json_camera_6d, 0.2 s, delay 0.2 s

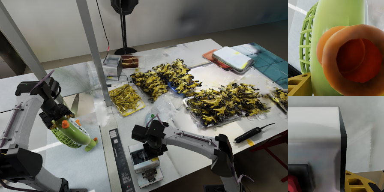R 57 295 716, 6 66 75, 95 -27 16, 7. L -409 125 691, -7 63 78, 67 -54 50, 58. Camera 852, 3 -65 -76
{"right": {"position": [0.057, 0.295, 0.716], "rotation": [-0.305, -0.706, 0.639, 0.950, -0.268, 0.158], "gripper": 0.007}, "left": {"position": [-0.409, 0.125, 0.691], "rotation": [-0.735, -0.561, 0.382, 0.674, -0.541, 0.502], "gripper": 0.058}}

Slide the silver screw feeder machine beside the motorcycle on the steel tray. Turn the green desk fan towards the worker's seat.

{"right": {"position": [0.122, 0.267, 0.734], "rotation": [-0.346, -0.711, 0.612, 0.933, -0.328, 0.147], "gripper": 0.000}, "left": {"position": [-0.409, 0.116, 0.697], "rotation": [-0.395, -0.742, 0.542, 0.918, -0.291, 0.270], "gripper": 0.017}}
